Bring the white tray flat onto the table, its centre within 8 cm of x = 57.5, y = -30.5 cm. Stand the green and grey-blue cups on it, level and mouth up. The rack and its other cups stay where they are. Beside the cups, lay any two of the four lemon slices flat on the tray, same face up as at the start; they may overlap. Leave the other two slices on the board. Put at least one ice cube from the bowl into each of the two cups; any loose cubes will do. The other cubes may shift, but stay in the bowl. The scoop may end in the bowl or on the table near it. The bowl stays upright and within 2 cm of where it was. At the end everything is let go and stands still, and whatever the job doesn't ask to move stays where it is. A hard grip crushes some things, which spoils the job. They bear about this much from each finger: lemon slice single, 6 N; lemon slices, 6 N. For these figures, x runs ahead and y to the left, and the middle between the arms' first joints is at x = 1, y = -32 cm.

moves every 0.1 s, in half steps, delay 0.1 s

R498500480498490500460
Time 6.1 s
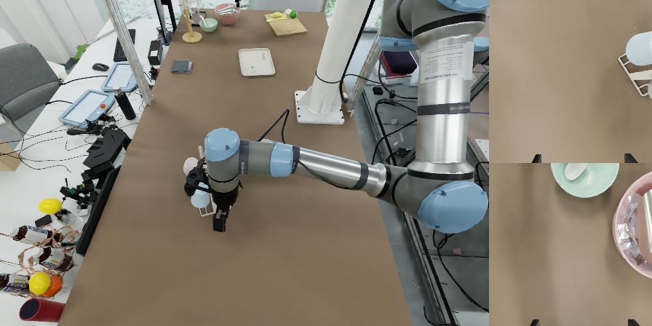C555 R497705730506600503510496599088 L492683327498599486523514596088

R497502460496482498460
R493504412492458496460
R490506368490438494490
R485508326486420492460
R483510298484406490460
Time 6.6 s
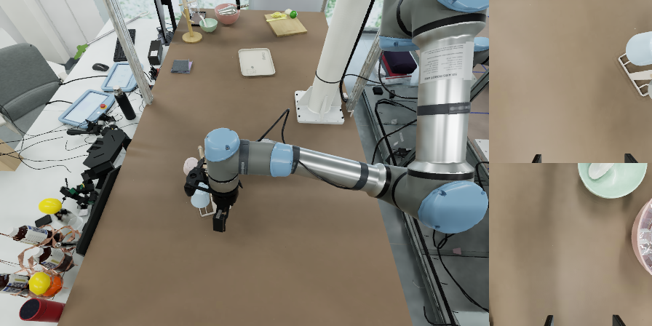C555 R497705722508600502495499600056 L492683327498599486523514596088

R483514282482398490469
R483516272482394488470
R486520268482392488476
R488524266482390488489
R490530266482390488500
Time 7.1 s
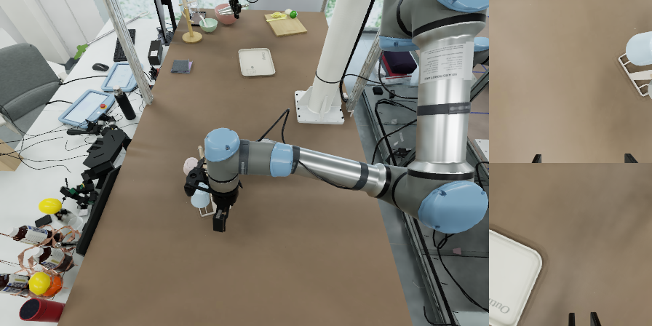C555 R494708690514599499446509584019 L492683327498599486523514596088

R492536268480390488500
R493546270480390488500
R497556274480390488500
R503574292482394490500
R509590308482396490500
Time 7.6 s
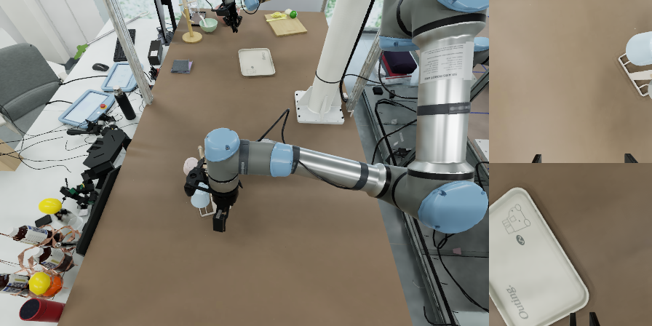C555 R493714655521598499410520540018 L492683327498599486523514596088

R512590350484414492500
R514584386488430492500
R511560428492452494500
R507538458496470496500
R504520478498484498500
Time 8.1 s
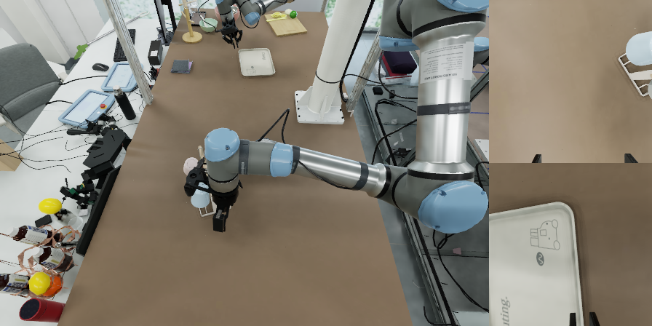C555 R494726634526597502403526498018 L492683327498599486523514596088

R500510488498492500500
R500504494
R498502496
hold
hold
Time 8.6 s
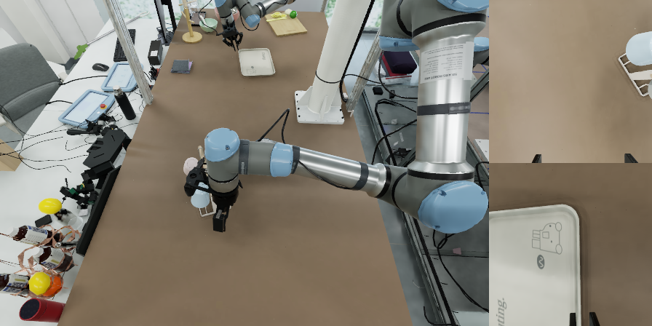C555 R495728632526597502404526493018 L492683327498599486523514596088

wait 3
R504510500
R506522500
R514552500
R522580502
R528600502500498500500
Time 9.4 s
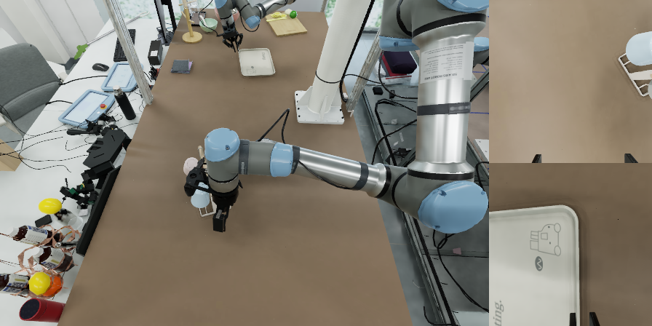C555 R495731631526597502404526492018 L492683327498599486523514596088

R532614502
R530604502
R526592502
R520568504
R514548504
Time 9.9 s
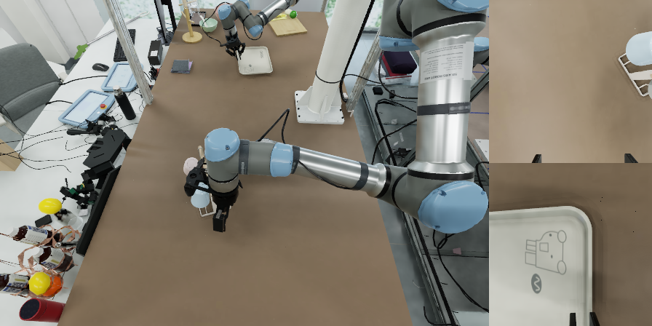C555 R499745631526597502404526491018 L492683327498599486523514596088

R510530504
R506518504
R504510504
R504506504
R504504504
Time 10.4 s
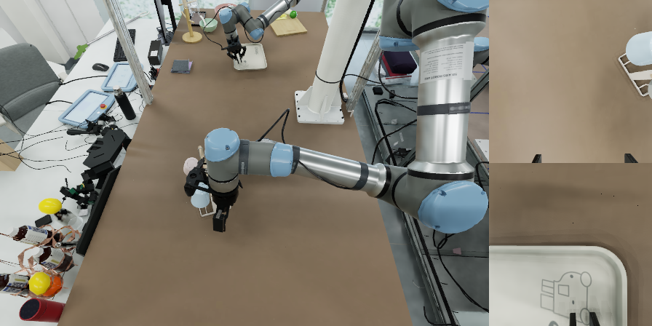C555 R500750631526597502404526491018 L492683327498599486523514596088

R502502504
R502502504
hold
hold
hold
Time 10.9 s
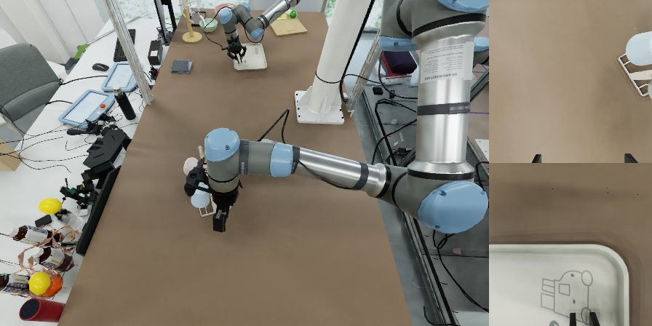C555 R500750632526597502404526491018 L492683327498599486523514596088

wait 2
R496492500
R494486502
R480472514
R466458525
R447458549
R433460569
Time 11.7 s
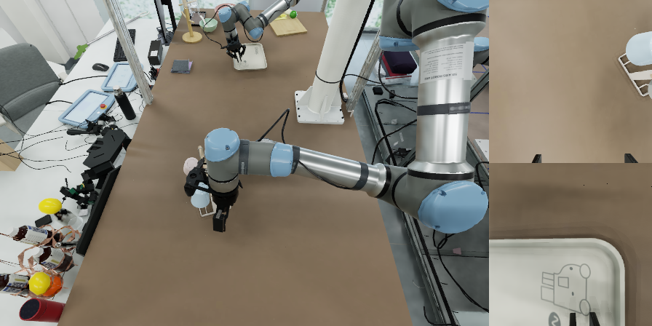C555 R499748634526597503404526492018 L492683327498599486523514596088

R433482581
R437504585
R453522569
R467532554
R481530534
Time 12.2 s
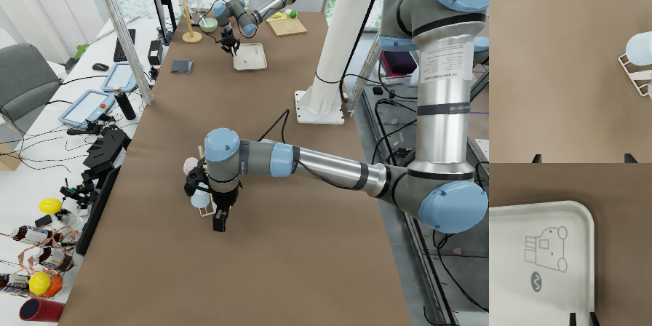C555 R490747645526597502404526492018 L492683327498599486523514596088

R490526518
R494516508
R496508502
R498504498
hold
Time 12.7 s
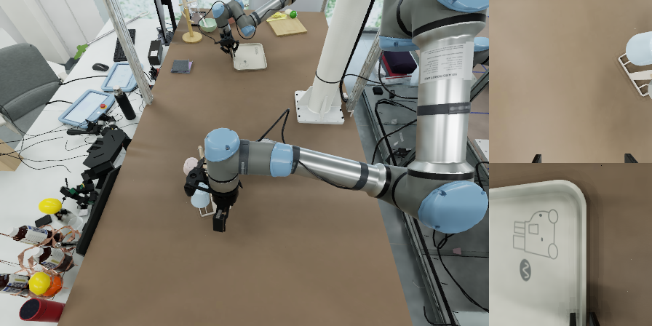C555 R488750649526597502404526492018 L492683327498599486523514596088

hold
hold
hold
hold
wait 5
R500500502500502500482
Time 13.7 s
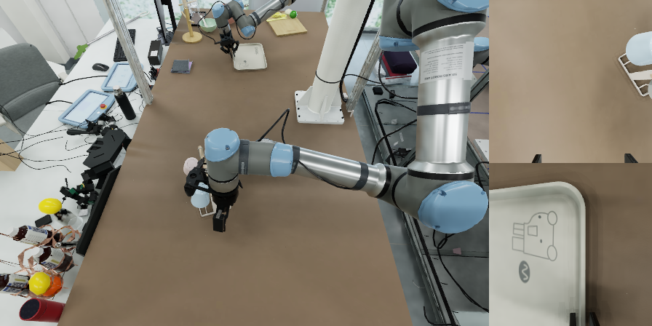C555 R488750648526597502404526491018 L492683327498599486523514596088

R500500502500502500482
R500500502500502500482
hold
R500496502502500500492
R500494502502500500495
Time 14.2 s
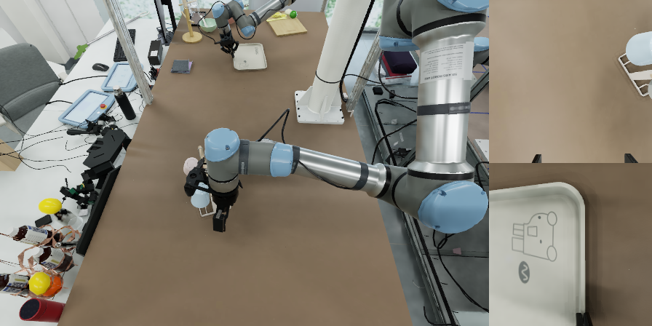C555 R488750648526597502404526492005 L492683327498599486523514596088

R500478502502500500495
R498464502500500500495
R498440502
R500424502
R500424500
